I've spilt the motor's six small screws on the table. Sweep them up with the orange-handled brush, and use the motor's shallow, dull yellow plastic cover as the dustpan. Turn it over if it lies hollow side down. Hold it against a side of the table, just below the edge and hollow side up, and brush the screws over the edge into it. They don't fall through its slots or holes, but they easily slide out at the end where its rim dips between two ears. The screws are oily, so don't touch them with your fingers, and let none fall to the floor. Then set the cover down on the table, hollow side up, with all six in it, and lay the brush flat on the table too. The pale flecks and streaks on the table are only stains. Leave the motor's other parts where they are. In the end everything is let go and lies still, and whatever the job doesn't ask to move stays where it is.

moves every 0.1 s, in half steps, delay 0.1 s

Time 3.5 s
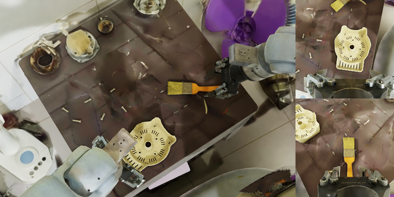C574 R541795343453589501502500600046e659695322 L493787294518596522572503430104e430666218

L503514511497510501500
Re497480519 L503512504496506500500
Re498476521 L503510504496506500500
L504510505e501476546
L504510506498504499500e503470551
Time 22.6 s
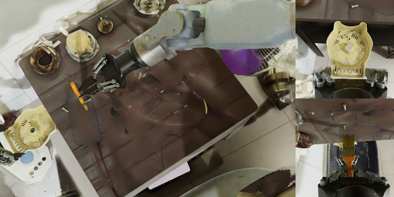C574 R463772330421546460545500411013e600691344 L417815309535591523557499418081e443686249

R550502539501494498490
R551502542503494499490
R556500536500490500490
R551502540500492500490
R548512543502494501490
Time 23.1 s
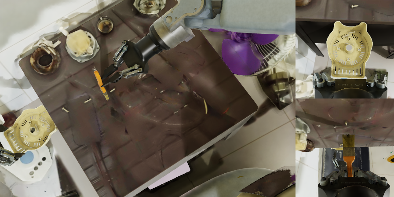C574 R477772340424547454552500414013e605689346 L417815309535591523557499418081e442686249

R552518538502492501490
R541530530
R520536517
R486524488499502497490
R460510473499506497490
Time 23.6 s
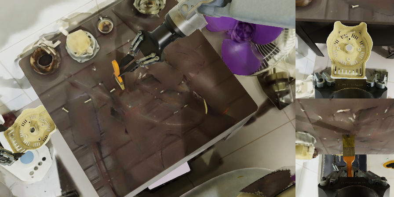C574 R484778345425547453553500415013e606690345 L417815309535591523558499418081e442685249

R447500464500508500490
R447500459499508502490 Le500508491
R447500459499508502490 Le500508491
R446500461500508500490
R445500463500508500490 L502504496
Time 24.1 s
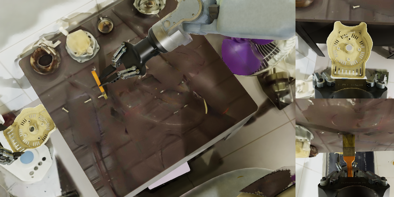C574 R470778338421547460546501411013e602692344 L417814309535590524558499419081e442686248

R444498464500508500490 L501502498
R446498465498508499490
R445500467497510501490e475524483
R443500471499510502490e474526480
R443500471499508502490
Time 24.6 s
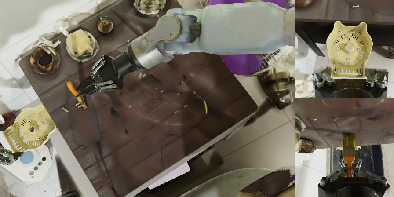C574 R457778331418547467537500407013e595696341 L417814309535591524558499418081e442686248

R442498473500508500490
R442500477500510500490
R443498480500510500490
R444500478500508500490
R442500481
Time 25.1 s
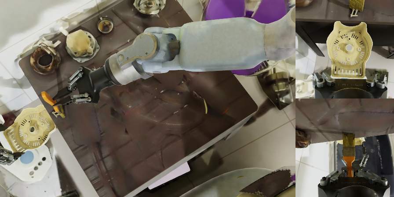C574 R442777325416547474530501405013e586699336 L417815309535591524558499418081e442686248

R443500484500504500490
R467502494
R471502494
R469502495498504499490
R463498488
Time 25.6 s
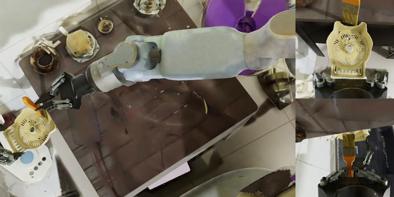C574 R432777322415547475528500404013e578700333 L417815309535591524558499418081e442686248

R479500493
R489494499
R494486499
R492480498
R492482498
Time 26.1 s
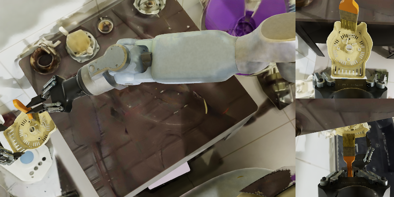C574 R429776321415547475528500404013e574700331 L417815309535591524558499418081e442686248

R495486502e503504499
R494486499e504504497
R494486499
R497490496
R498494499
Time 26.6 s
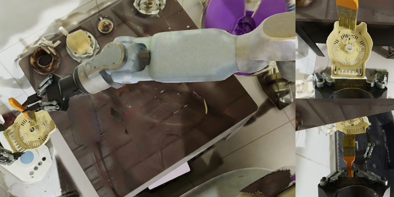C574 R428773321415547475528500404013e574700331 L417815309535591524558499418081e442686248

R497496501
R498498504
R499496502
R499496502
hold
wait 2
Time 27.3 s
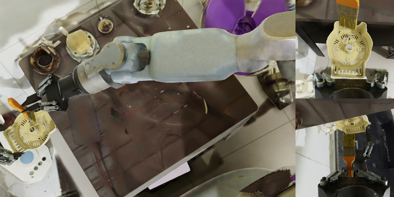C574 R428772321415547476528500404013e576700332 L417815309535591524558499418081e442686248

R510500503494504495490
R521500502488506489490
R535496502481508484490 L496496498
R543494500475510478490 L494492495
R545494501473512477490 L489474495
R546494499475514478490 L485460494
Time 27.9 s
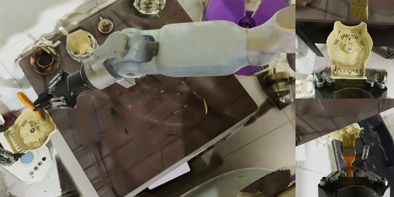C574 R437773322422556474517479404013e581699335 L417813308536590523557498418081e440683247

R546500499476514476490 L485438499
R543504495476512476490 L495428502
R525502495485508486490 L499446506
R530506499485510486490 L520460515501502503490
R542512497480514478490 L539466516497500505490
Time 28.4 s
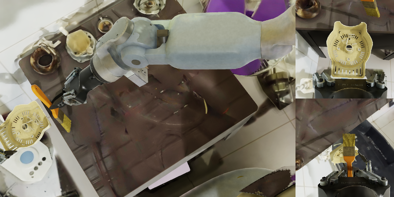C574 R447774322430565471501460408013e586698337 L416801308535591523557499418081e434671241

R545512501478516477490e514482516 L558470527498500504490e486462475
R538510500481514479490e508474520 L569484531498502504490e491480482
R532512503489508483490 L561490529498500504490
R531512500489510483490 L560490528498500504490
R536512500485514481490 L559490530497500505490
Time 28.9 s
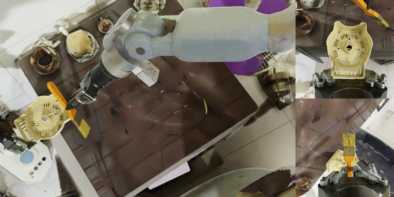C574 R457777323439573469481448416013e589696340 L431797314531593520558499419081e432664239

R530510498486512484490e504474518 L555494524
R531512500488512485490e500464522 L557494525497502505490
R538514508490512479490 L557494525496500507490
R534514504489512481490 L558492527497502505490e502504505
R530510498489512483490 L556492527497502505490e504508506
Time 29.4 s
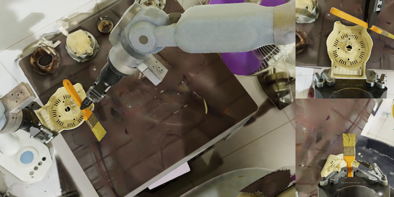C574 R465779324447578467463444426013e590692342 L445796320526595517557499418081e433662242

R537512499486516479490e501472516 L562496528497498505490
R531512500489512483490e496460521 L556498522
R536514509492512480490 L533510515
R546518506488520476490 L508526506
R552520504485522472490 L501528503
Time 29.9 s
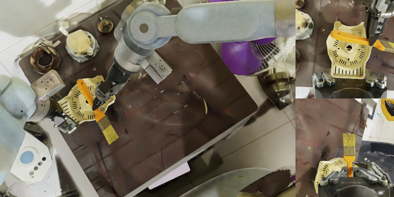C574 R474782324457583464442445440013e590688345 L456798325524596516557499418081e434664245

R550518503485522472490e495470513 L497522501
R546518503487522473490e491466513 L492510503
R552520513490520470490 L493504501
R551520506489522469490 L495502502
R548520507490522470490 L495502502
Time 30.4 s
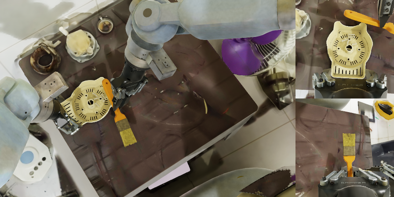C574 R487786325472587460419456461013e591684346 L456800325524596515557499418081e435666246

R547518504492522471490 L493502501
R547518504492524471490 L496502500
R547518504492524471490 L496502498
R551520506493524470490
R551520506493524470490
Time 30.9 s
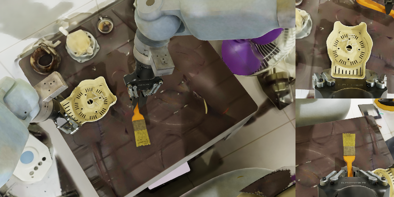C574 R500790326487590458404478483013e590684346 L456800325524596516558499418081e435666246

R548520502495522470490
R530514499498512483490
R523514498498512483490
R528518499496516478490
R521518498498514483490e493514492
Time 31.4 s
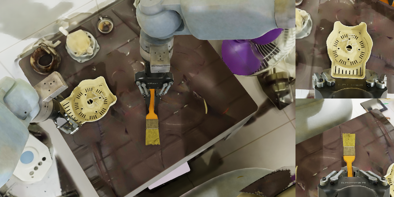C574 R508793327498590456400497499013e589685346 L456800325524596516558499418081e435666246

R512520499499506493490
R505520498
R504520500
R502516496
R503516495
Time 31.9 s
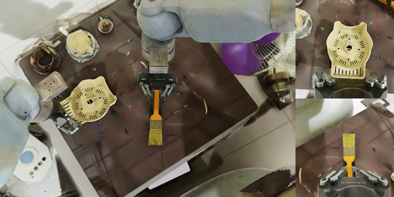C574 R510797327500590456400500501013e588687344 L456800325524596516558499418081e435666246

R503516495
R503516495
R502516496
R502512496
R502506496
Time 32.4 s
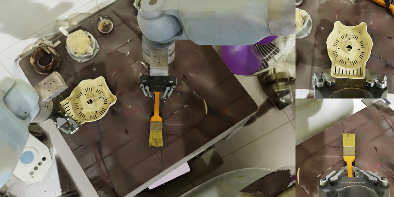C574 R510800327500590456400500502013e588688344 L456800325524596516558499418081e435666246

R499502497
R499502497
R499502497
R500504496
R502502496
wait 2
R501502498500500500534 L500500500499502502523
R501502498500500500534 L500500500499502502523
R500500500500500500528 L502498501500500500520
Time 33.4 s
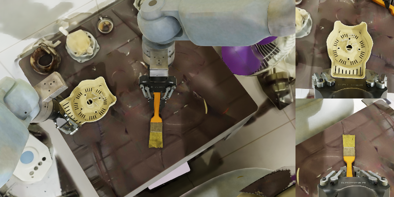C574 R511800327500590456400500501035e587689343 L455801324523596515558499418096e435666246

R499498502500500500510 L504494509503500499507
L503494508
L502496505
L502496505
L501498503
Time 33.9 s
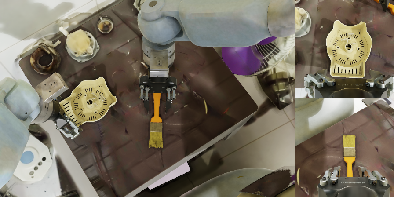C574 R511800326500590456400501501045e588688344 L456801324523596515558499418103e434666246

R499482502 L499486502
R499464502 L499474502
R498432513 L497454501
R499410520 L496440498
R496392534 L491424495
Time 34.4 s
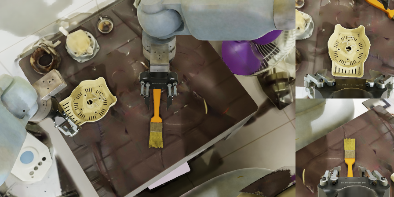C574 R511789329501590455400501501045e590684346 L455793324523596516558499418103e433662243

R496386538 L488416492
R497430528 L489434495e488476462
R497476510 L493458496e493490474
R505502496e495476506 L499474497
R504502497e494472508 L500480496
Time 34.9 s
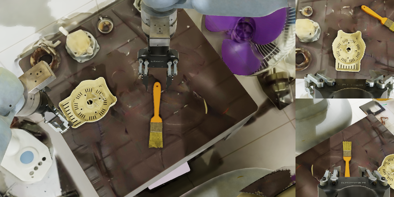C574 R510774333499589455400500502045e593675350 L453779323523596516557499418103e430655236

R504500505 L496482498
L496484498
L496486498
Re493476505 L499488497
Re490472506 L499488497
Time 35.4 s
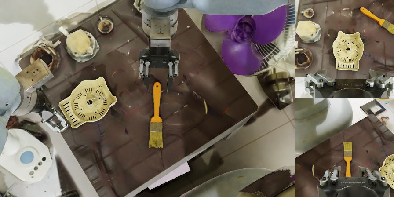C574 R510774333499589455400500502045e592672351 L453775323523596516557500418103e430653234

R502500505 L496488498
L498494499
hold
hold
hold
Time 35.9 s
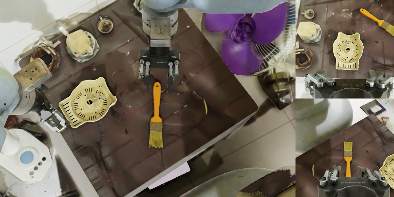C574 R511774333500590456400501501045e591670351 L452773322523596516557500418103e430653234

hold
hold
hold
hold
hold
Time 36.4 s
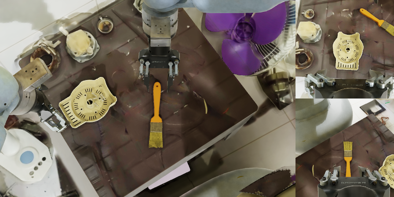C574 R511774334500590456400501501045e591670351 L452773322523596516557499418103e430653234

hold
hold
hold
hold
hold
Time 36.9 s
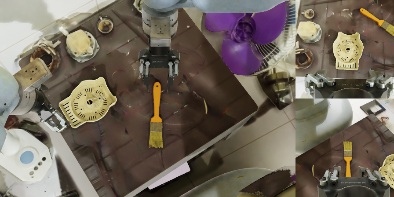C574 R511774333500590456400501501045e591670351 L452773322523596516557499418103e430653234

hold
hold
hold
hold
hold
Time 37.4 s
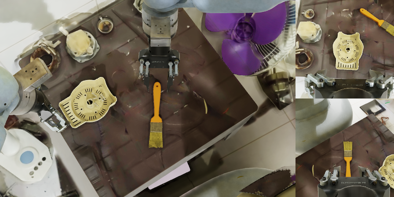C574 R511774333500590456400501501045e591670351 L452773322523596516557500418103e430653234

done
